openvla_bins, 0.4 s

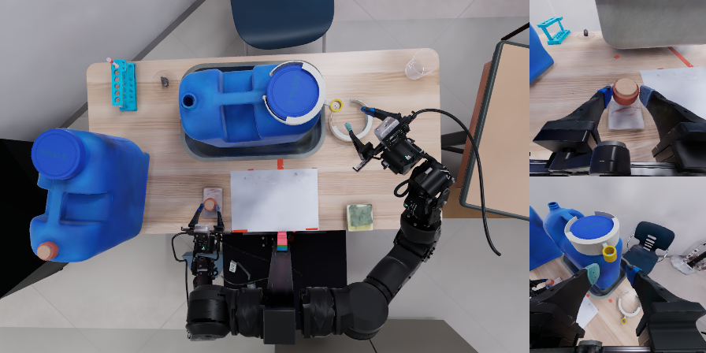R 195 -127 762, -63 -68 38, 72 -69 -6, 41. L -181 95 1169, 8 -97 24, 100 7 -5, 43. Camera 1214, -4 3 -100

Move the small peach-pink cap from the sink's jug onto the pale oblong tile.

128 128 128 128 128 128 115 129 128 139 128 128 128 97
